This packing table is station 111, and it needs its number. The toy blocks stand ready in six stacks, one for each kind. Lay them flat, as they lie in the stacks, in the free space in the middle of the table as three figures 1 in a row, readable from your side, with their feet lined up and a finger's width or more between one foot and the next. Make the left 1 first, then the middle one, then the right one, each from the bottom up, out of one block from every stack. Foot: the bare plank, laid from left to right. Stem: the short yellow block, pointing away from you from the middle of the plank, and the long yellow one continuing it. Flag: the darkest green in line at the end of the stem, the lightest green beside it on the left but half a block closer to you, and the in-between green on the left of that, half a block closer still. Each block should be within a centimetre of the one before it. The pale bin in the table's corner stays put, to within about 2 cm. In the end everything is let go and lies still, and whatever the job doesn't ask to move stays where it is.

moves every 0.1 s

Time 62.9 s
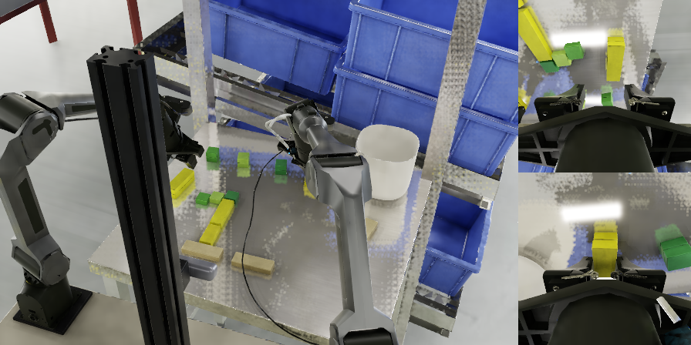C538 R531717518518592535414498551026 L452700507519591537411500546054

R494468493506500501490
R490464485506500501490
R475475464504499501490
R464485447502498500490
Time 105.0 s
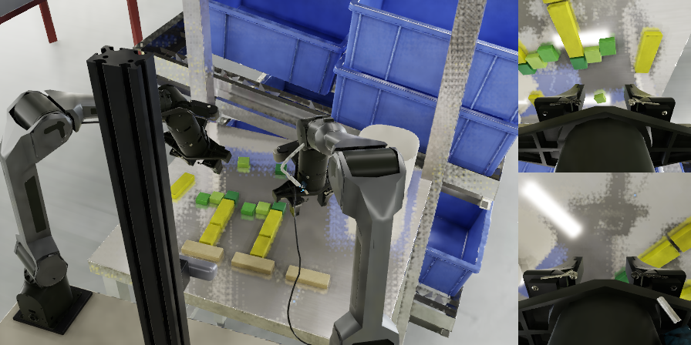C538 R523710479498598519407505463053 L467699502519591537411500546054

R517486586513555503500
R518483586518556504500
R519480586521556505500
R518477569520544504500
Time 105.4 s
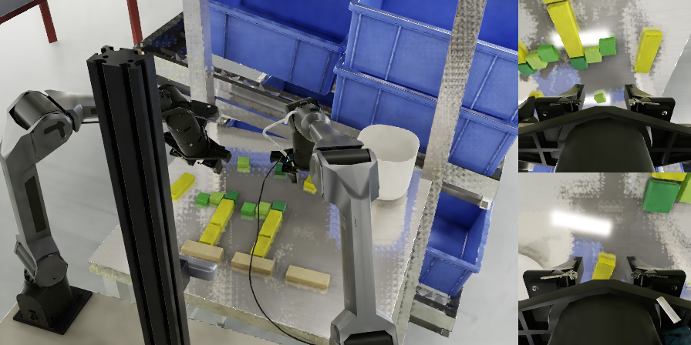C538 R527715508511595528405502531053 L467699502519591537411500546054

R517475551518532503500
R514471529514517500500
R512467518511508498500
R511464511510503497500
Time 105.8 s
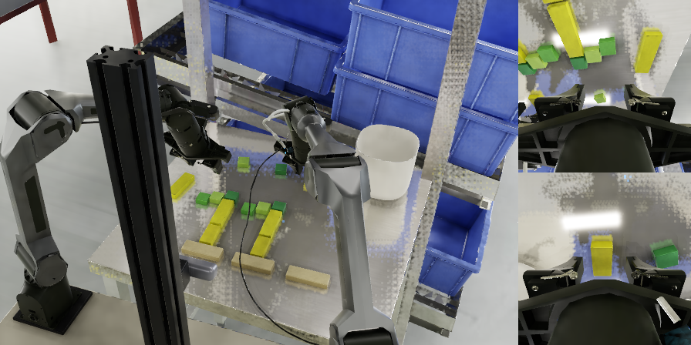C538 R529717516516594530414498551053 L467699502519591537411500546054

R510463510510501497500
R510463510510500497500
R509463510509499497500
R508467509508499498500
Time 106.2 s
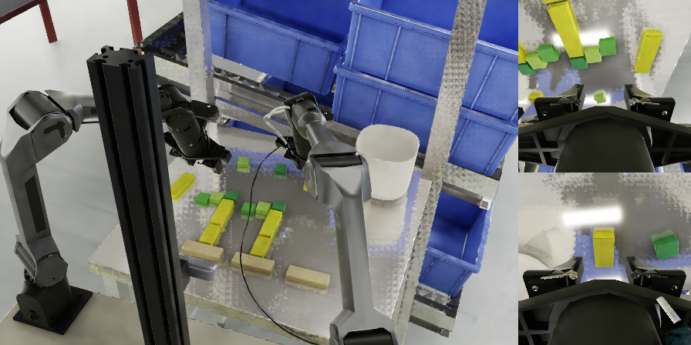C538 R530713517517593533414498552053 L467699502519591537411500546054

R505476507506499499500
R504487504504500499500
R502495502
hold
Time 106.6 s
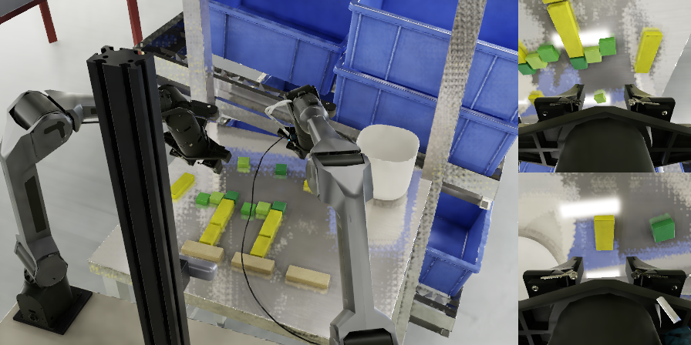C538 R531708518518591537414496551053 L467699502519591537411500546054

hold
R500502500
hold
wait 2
R499515500499500500500 L494506504501501499500
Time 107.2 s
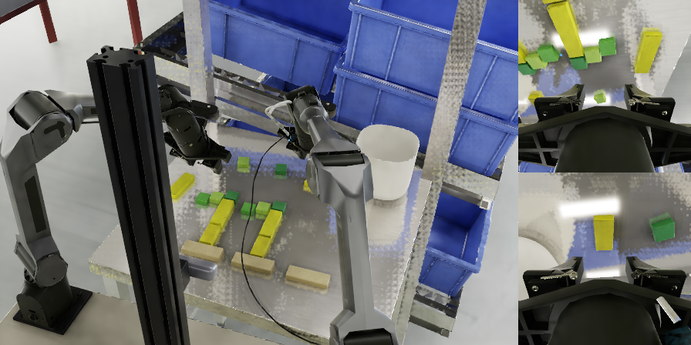C538 R531708518518591537414496551053 L467699502519591537411500546054

R499529500 L487511509502501498500
R499538500497499500500 L469524521506501496500
R500541500497499500500 L455533530510501494500
R500530500497500499500 L460528528510501495500
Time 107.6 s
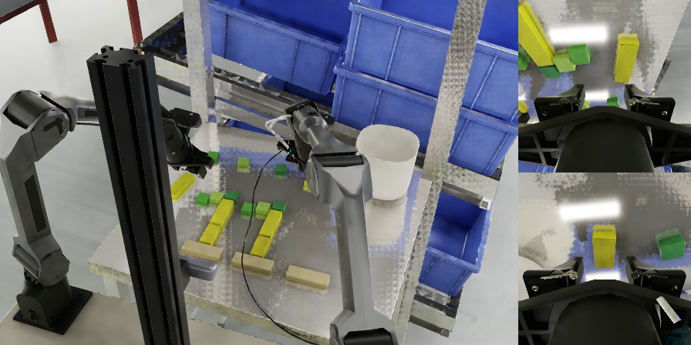C538 R531718518518592536414497551053 L455709509520589541411499545054

R500517500 L472519521509501496500
R500507500 L490506512507501496500
R499503500 L499501506504501497500
R498502500 L502499502502501498500
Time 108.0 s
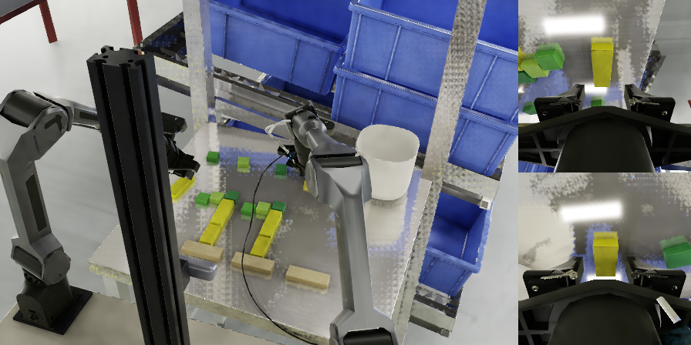C538 R531721518519592535414498551053 L449712513522586546411499545054

R499502500 L502499500
R499502500 L503499500
L503499500
R499499500500500500462 L502499500
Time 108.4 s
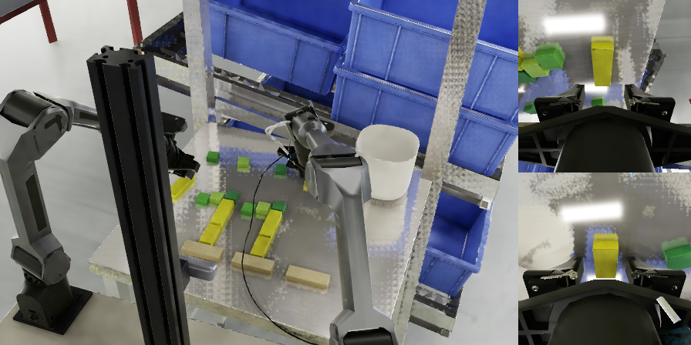C538 R531721518519592535414498551046 L450712513523586546411499546054

R499499500500499500462
R499499499500499500476
R499500499500500500489
R499500499500500500489
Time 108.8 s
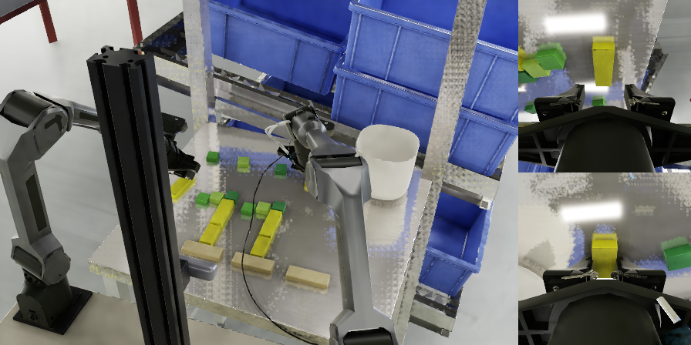C538 R531721518519592535414498551026 L450712513524585546411499546054

R499500499500500500489
R499487499502499501490 L501509500501500499500
R499475500504500501490 L501519500
R499467491505499501490 L501526500
R497465482505499501490 L500529501
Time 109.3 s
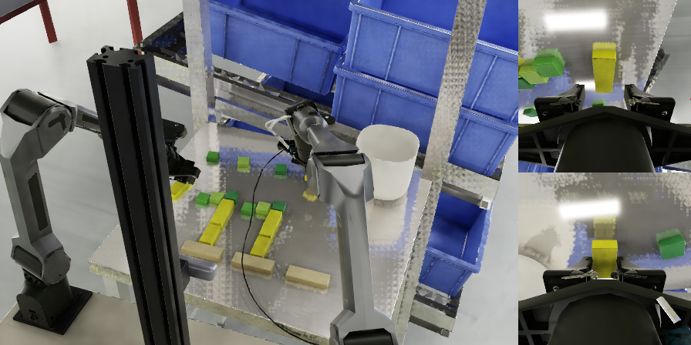C538 R531715516518591538414496551026 L450717513525584548411500546054

R496474457502498499490 L500521501
R494483438501498498490 L500512500
R493493425501496498490 L500505500
R492498422502495499490 L500504500
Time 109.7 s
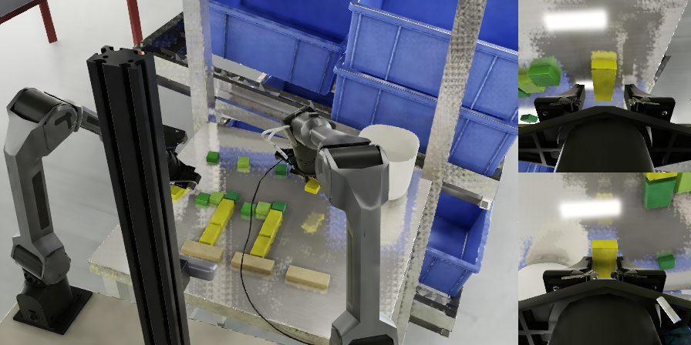C538 R529708495519590539412497548026 L450720513525584548411500546054

R492502421503493500490 L500504500
R492505421504493501490 L499504500
R492507421505491504490 L500503500
R492509421506490505490 L500502500
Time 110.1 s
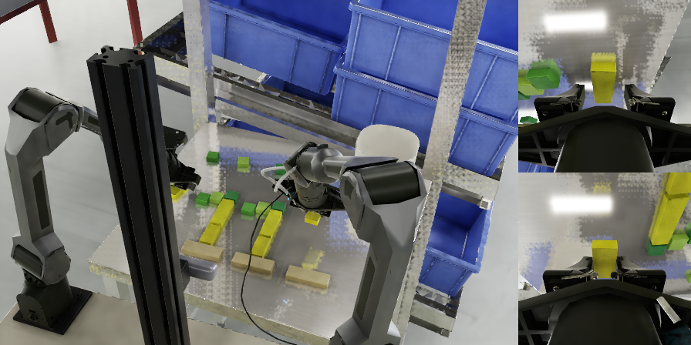C538 R527705467512587547408492539026 L450721513524585548411500546054

R493516439503492504490 L500501500499500501461
R495524457499494502490 L500500500500501500461
R497533479492497498490 L500500500500500500475
R498539490488498496490 L500500500500500500489
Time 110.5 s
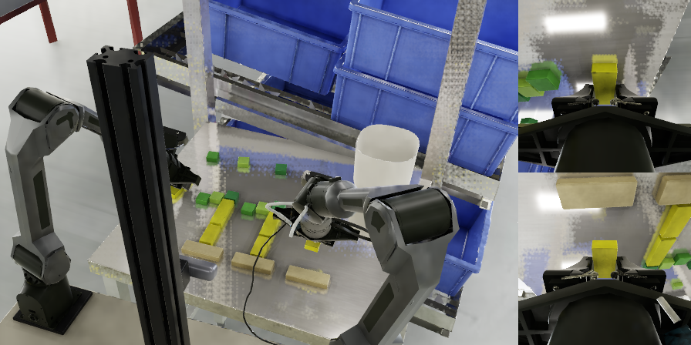C538 R525708454507586550406488533026 L450721513524585547411500546027

R499540496486499494490 L500500500500500500489
R500541496486499494490 L500500500500500500489
R501535495488500495490
R502529492491501496490
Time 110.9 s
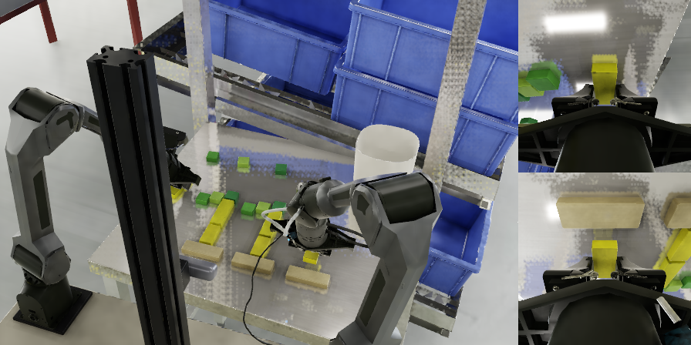C538 R525716453509590543406494532026 L450721513524585547411500546027

R503522493493502497490
R503519493494502497490
R503518493493501497490
R503518493493500497490
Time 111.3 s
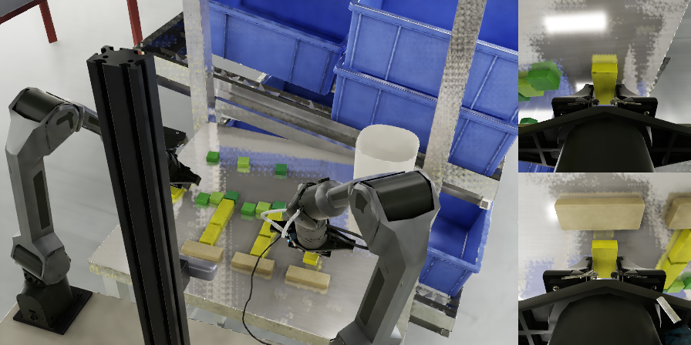C538 R525717453509590543406494534026 L450721513524585547411500546027

R503518493493500497490
R503518493493500497490
R503515494494501498490
R502510496496501499490
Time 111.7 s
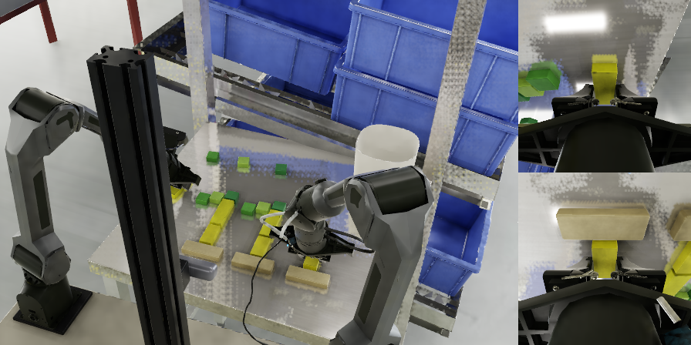C538 R525720452511592538406497533026 L450721513524585547411500546027

R502505497
R501502498
hold
hold
hold
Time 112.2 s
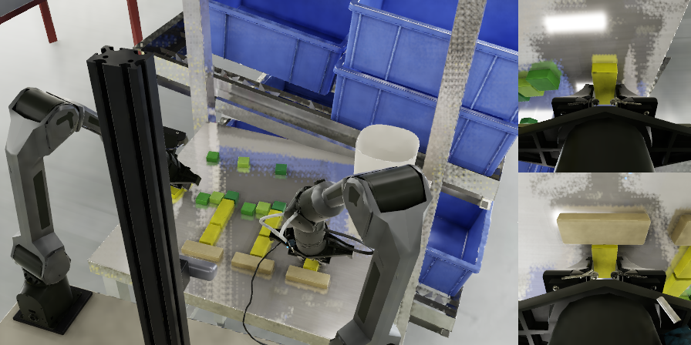C538 R525721451511592537406498533026 L450721513524585547411500546027

R501499500500500499516 L500486500503500498490
R501499500500500499516 L500472501506500496490
R501481500507500502511 L508464496506501495490
R500463501513500506500 L516464491505502495490
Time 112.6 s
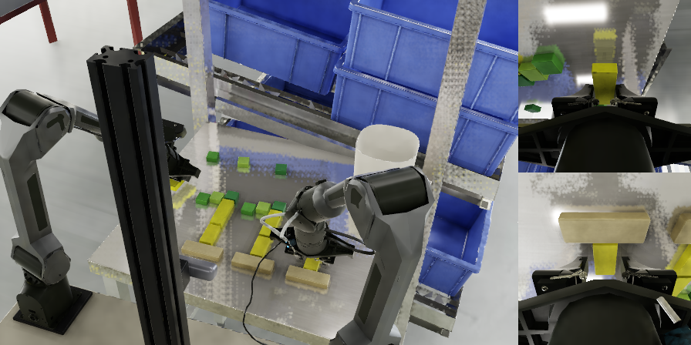C538 R525719451510591540406495534041 L451714513527581551412500547027

R507452502516500506500 L539473477499504498490
R514451501515499504500 L559479468495505499490
R533463498506498498513 L570485463494505501490
R548474496499498494513 L571492461493504503490
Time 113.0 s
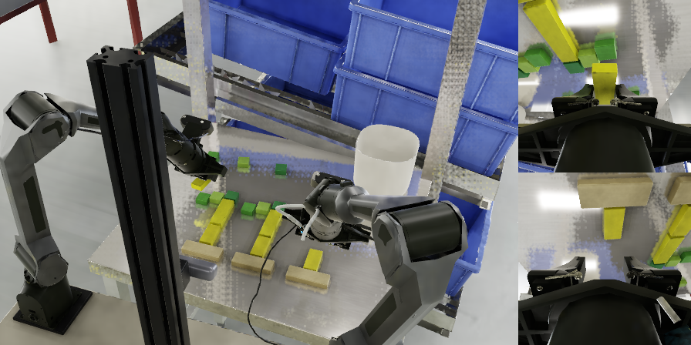C538 R532705451508586551406489533050 L470708503531583546414504551027

R557484496493496492506 L569497460494501505490
R557488497491495493500 L569496461496499506490
R557489499492494495500 L568494461498497505490
R557490500493494497500 L567493462500495503490
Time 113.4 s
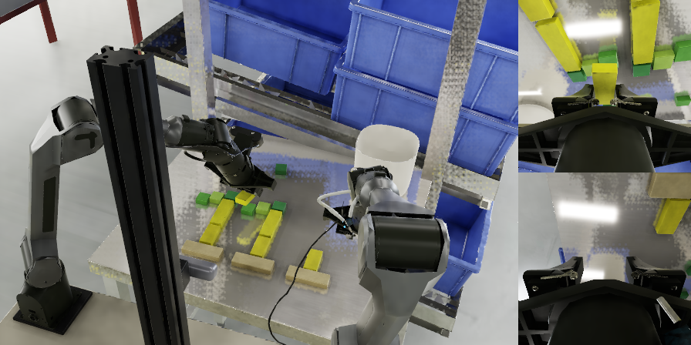C538 R550703448513590541405499532053 L492708491528587541414504551027

R558491501495493499500 L566491462502492501490
R558493502497492501500 L565489463503490499490
R558493503502490501500 L564485464504487496490
R558492504505488501500 L563483465505485493490
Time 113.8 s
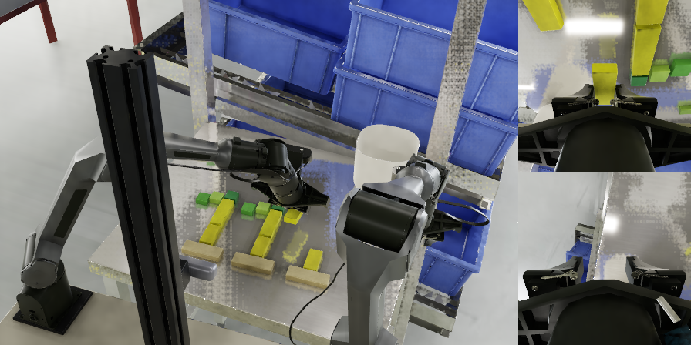C538 R572701445508593535403500523053 L520709476526586543409506542027

R545492505507490501500 L546484475505487494490
R532492507507492500500 L530486484505489495490
R516493507506496500500 L510489496505493499490
R507494508505499501500 L499490504505495501490
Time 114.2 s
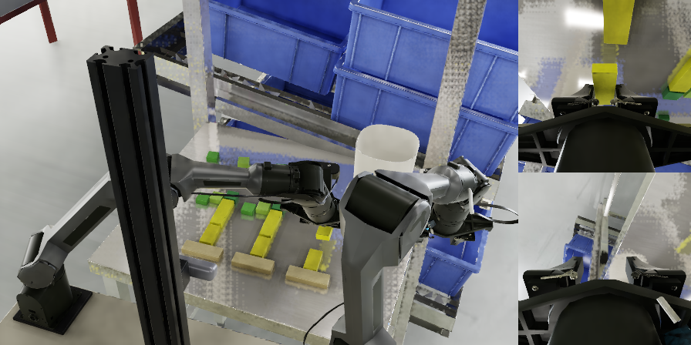C538 R582701445505592538401499514053 L532711468526585546406510533027

R502494508504500501500 L494490507505497502490
R501494508504501501500 L494488507505498501490
R501493508504502501500 L494484507505499500490
R501493507504502501500 L495480506505499500490
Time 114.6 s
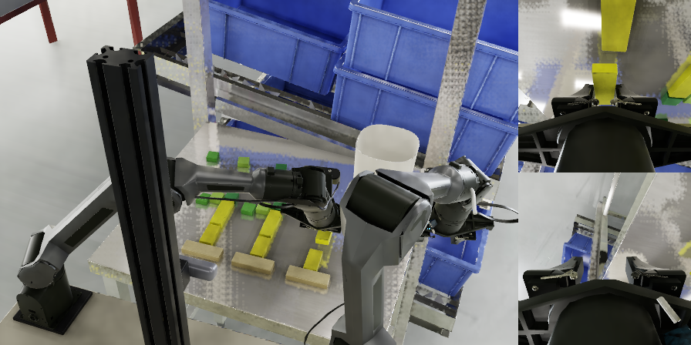C538 R582701445504592539401499513053 L532715468523585547406508532027

R500495506504502501500 L495479506505500500490
R500497504 L495479506505500500490
R500498502 L495479506505499500490
R501498501 L495479506505499500490
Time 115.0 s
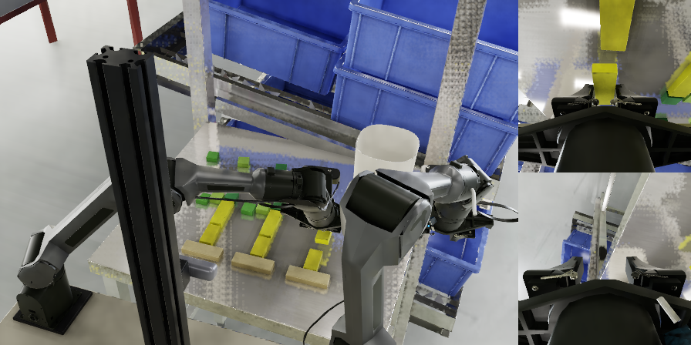C538 R582700447503591542401497514053 L532714469523585548405507532027

L495498505504500503490
L497519503503501507490
L497524499501501507490
L495524496500500506490
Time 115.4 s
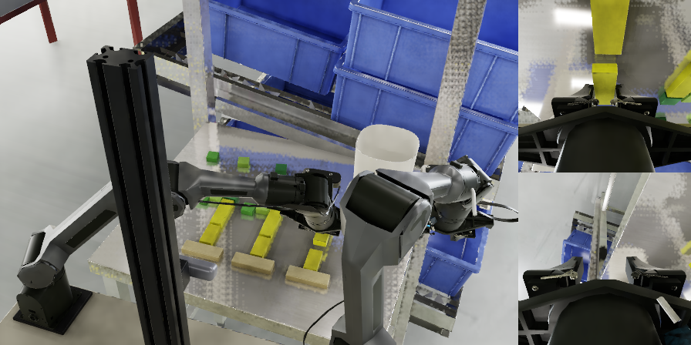C538 R582700447504591542401497515053 L531718470519584550405502532027

L495513496500500504490
L497505497
L497504499
L497504500
L497504500
L497504500
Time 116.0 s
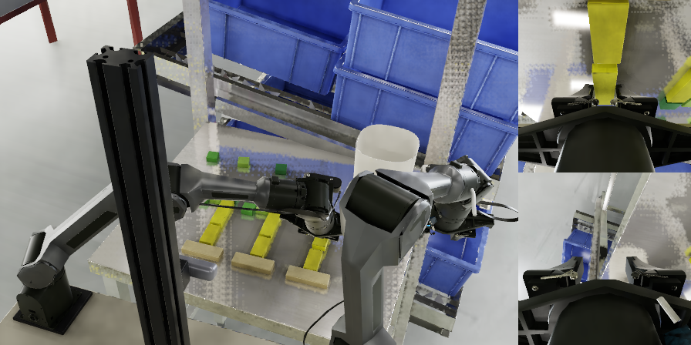C538 R582700447504591542401497515053 L531719469518585550406501533027

L497503500
L497503500
L498502500
hold
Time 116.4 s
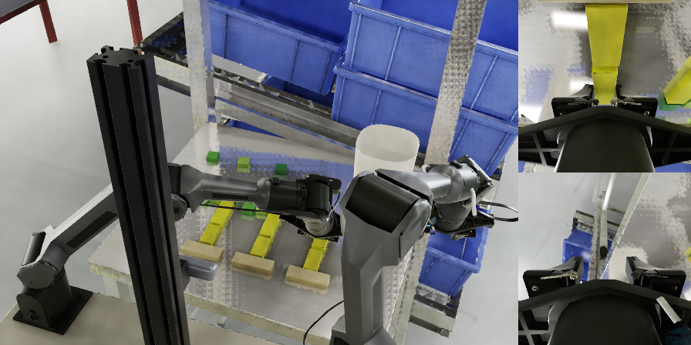C538 R582700447504591542401498515053 L531720469518585550406500533027

hold
hold
L499499500500500500516
L499498500500500500516
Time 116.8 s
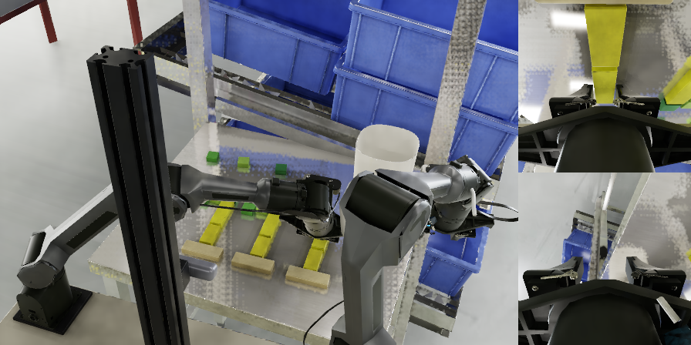C538 R582700447504591542401498515053 L530721469517585550406500533036

L500482500500500497511
L501465500500500493500
R492502506499498501500 L491454503500500493500
R484502511498496502500 L482450505500500494500
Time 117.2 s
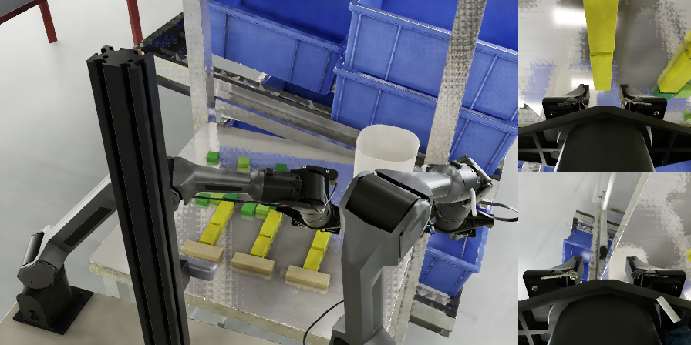C538 R582700447504591542401497515053 L529714469520584550406502533042

R462504527495491503500 L455460514498499500513
R444508540493487504500 L433472522496498504513
R434511548491487504500 L419484526494496506506
R433512550491488503500 L415491528494495506500
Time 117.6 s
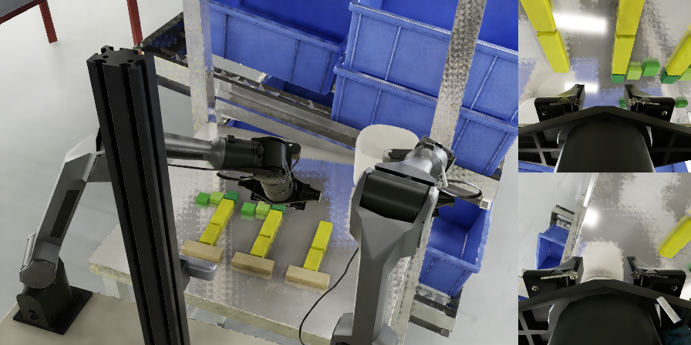C538 R567700459496592539400495502053 L510703474515586549405499530054

R436511552492491500500 L416496525494494504500
R438511553494493498500 L416499524494493502500
R440509556496496497500 L416501523494490500500
R443508557498499496500 L417503523494488499500
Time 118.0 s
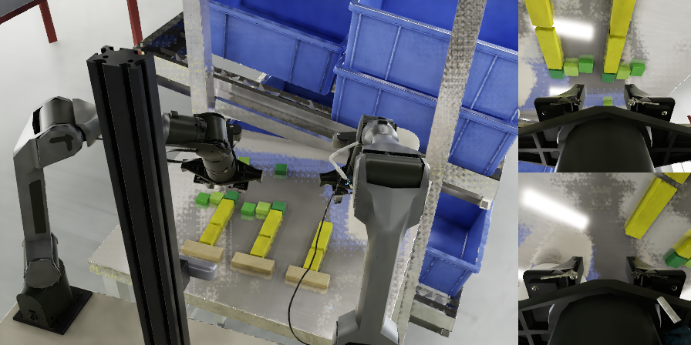C538 R546704479492594532400494493053 L480699483507589545402497521054

R446505560502502496500 L437505517495489499500
R448502562505505495500 L457507512496492499500
R451497565510508496500 L481509505496496499500
R452493567513510497500 L495510502496499499500
